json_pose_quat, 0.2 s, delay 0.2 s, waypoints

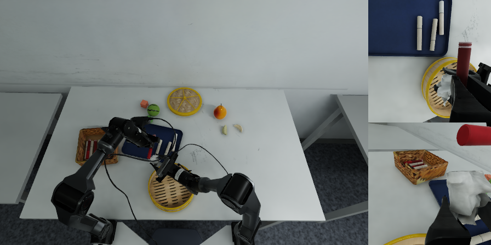R 276 90 134, 55 80 -24, 83 -53 17, 43. L 311 104 221, 15 -34 -93, -16 -94 31, 13. Camera -103 -31 1045, 54 -1 -84, 1 -100 2
{"right": {"position": [0.276, 0.090, 0.134], "rotation": [0.237, -0.662, -0.426, -0.570], "gripper": 0.043}, "left": {"position": [0.311, 0.104, 0.221], "rotation": [0.165, 0.980, -0.065, 0.087], "gripper": 0.013}}

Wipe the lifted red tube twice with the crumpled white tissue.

{"right": {"position": [0.336, 0.080, 0.144], "rotation": [0.236, -0.662, -0.421, -0.574], "gripper": 0.038}, "left": {"position": [0.312, 0.105, 0.220], "rotation": [0.160, 0.981, -0.070, 0.087], "gripper": 0.000}}
